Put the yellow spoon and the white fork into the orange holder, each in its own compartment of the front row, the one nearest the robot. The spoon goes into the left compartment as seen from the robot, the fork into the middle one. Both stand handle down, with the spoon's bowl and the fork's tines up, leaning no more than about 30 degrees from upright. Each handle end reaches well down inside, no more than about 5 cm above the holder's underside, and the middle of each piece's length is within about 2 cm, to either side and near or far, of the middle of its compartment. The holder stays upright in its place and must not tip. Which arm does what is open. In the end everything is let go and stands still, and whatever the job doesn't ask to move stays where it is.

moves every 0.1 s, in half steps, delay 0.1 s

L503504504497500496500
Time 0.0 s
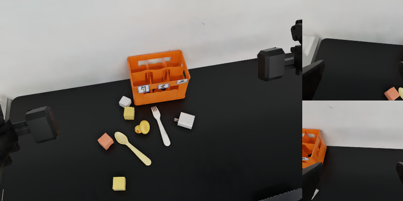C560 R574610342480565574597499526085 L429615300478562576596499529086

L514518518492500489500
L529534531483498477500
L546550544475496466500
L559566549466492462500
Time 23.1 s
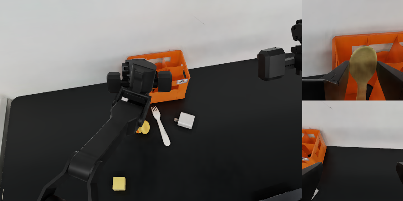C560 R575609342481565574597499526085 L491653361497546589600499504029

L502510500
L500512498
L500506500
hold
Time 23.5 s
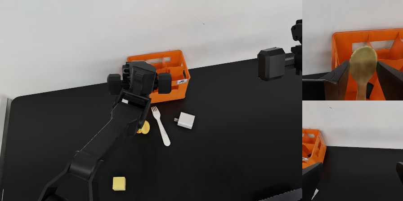C560 R575609342481565574597499526085 L491655360497546589600499504029

hold
hold
hold
L502498500500500498517
L500500498500500498517
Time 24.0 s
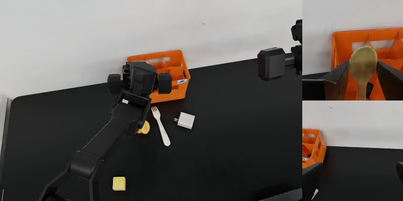C560 R575609342481565574597499526085 L491655360497546589600499504035

L500502498500500500510
hold
hold
hold
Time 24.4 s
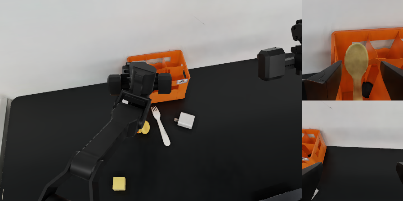C560 R575609342481565574597499526085 L491656360497546589600498504045

hold
L500492492
L498484482
L501480477
L501482477
L501480477
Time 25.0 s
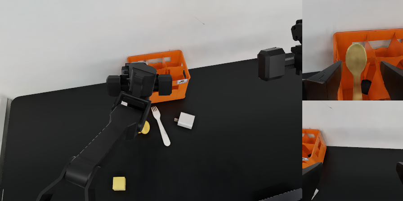C560 R575609342481565574597499526085 L491652356497546589600499504045

L499482478
L498486482
L500492490
L502496498
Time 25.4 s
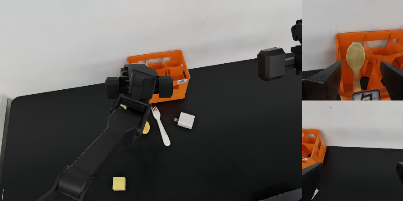C560 R575610342481565574597499526085 L491649353497546589600498504045

hold
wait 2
L487496497498498500500
L455474491496496501500
L409452482494492501500
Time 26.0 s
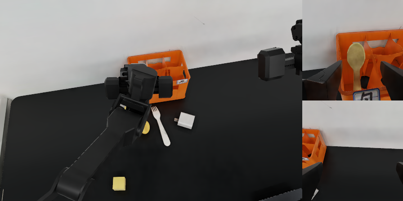C560 R575610342481565574597499526085 L488647352496547588600499505045

L370432463490490502500
L347420440488488502500
L337418411488486502500
L340420386488484500500
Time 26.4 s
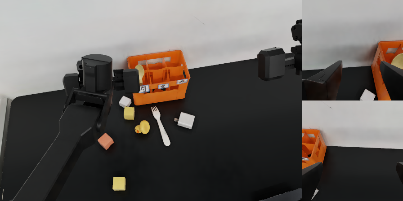C560 R575610342481565574597499526085 L459631341488553584599500514045

L358430366487484498500
L381440357487486497500
L412454361489488496500
L437466374493488495500
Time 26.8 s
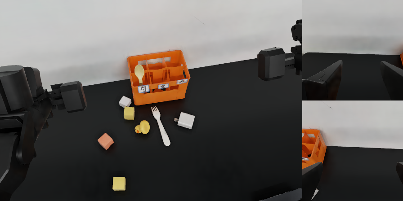C560 R575610342481565574597499526085 L436619317481559579597500523045

L461478402495490497500
L479490439498494498500
L493498477
L497500496
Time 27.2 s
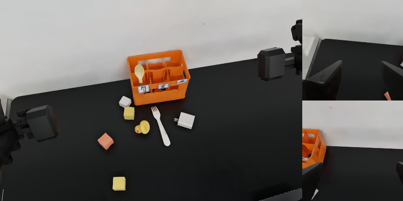C560 R575610342481565574597499526085 L429615300478561576596498529045

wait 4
R496502501
R481510508492498502500
R464518515484496503500
R443530520478496504500
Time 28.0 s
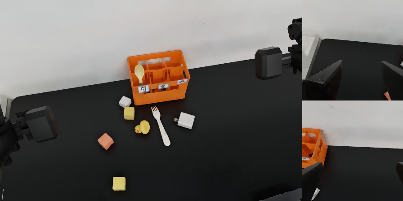C560 R572611343480567572596501527085 L429615300478561576596498529045

R425544522472494504500
R408554521468494503500
R399564515463496499500
R389574506462496495500
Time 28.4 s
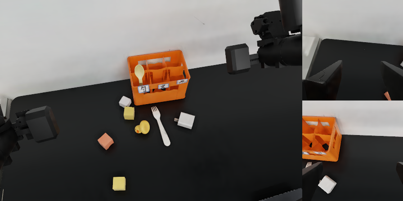C560 R554622347476581553595509530085 L429615300478561576596498529045

R383584497462496494500
R381594486462496492500
R383598475463498487500
R390600463466498484500
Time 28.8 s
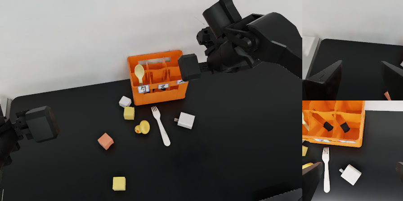C560 R533638345479592532595511530085 L429615300478561576596498529045

R401598455472498481500
R414594450476498481500
R431584451480500482500
R446570454483500485500
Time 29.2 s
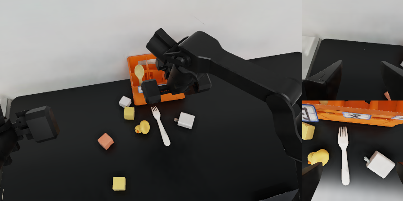C560 R512659334493599512595503529085 L429615300478561576596498529045

R463554467489500488500
R479532478494500493500
R492512491
hold
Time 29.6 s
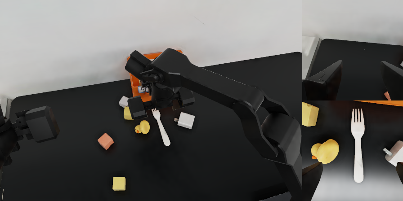C560 R507667329499600506596499529085 L429615300478561576596498529045

hold
hold
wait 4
R500510502507498503460
R499524506513496505460
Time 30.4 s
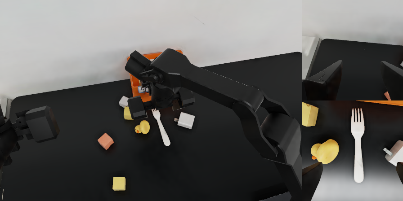C560 R507667329498600507596499529078 L429615300478561576596499529045

R502530508518496507460
R499520504513496503476
R501518504511496502500
R499524504511496504500
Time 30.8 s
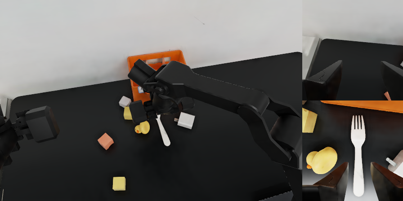C560 R508672330495598517595499532025 L429615300478561576596499529045

R501530504513496503500
R498520502509498502500
R500518502504498501500
R500520502505500503500
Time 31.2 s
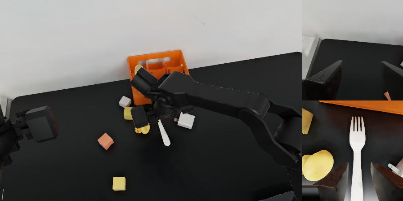C560 R507677331493597523594499533025 L429615300478561576596499529045

R502522502
R500518502504498501500
R500512502
R500514500
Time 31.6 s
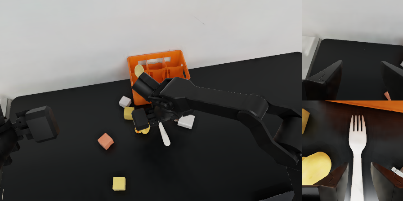C560 R508680331491596525594500534025 L429615300478561576596499529045

R498512500
R502516500
R500512500
R500512500
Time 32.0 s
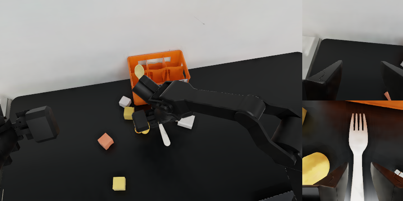C560 R508683331491596525594500534025 L429615300478561576596499529045

R500512500
R500508502
R502506502
R500506498
